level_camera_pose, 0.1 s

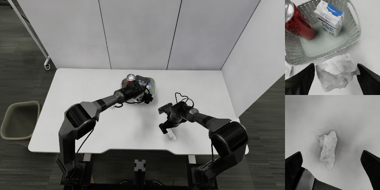R 163 887 376, -2 100 6, 86 -2 51, 99. L -4 811 516, 10 91 39, 93 5 -35, 70. Camera 959, 1 84 55, 100 -1 0
R541722344498600506586498551099 L499703379510591539593505465070

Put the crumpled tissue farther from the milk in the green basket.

R538723343500600501584499555100 L495698388508586551598502481030
